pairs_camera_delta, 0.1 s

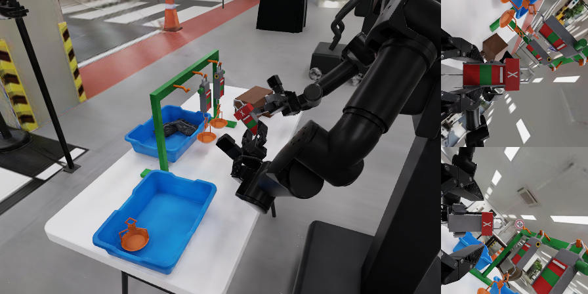R 134 -152 1137, -69 14 -71, -62 38 68, 82. L 122 -67 1077, 17 -66 74, 67 -47 -57, 44. Camera 721, 0 -83 -57

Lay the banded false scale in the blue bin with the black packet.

R: position x=+10 y=-11 z=+14 rotation rx=+6.5 ry=+3.8 rz=+0.8 grip=-1 | L: position x=-24 y=+13 z=-20 rotation rx=-6.5 ry=-1.6 rz=+2.5 grip=-14
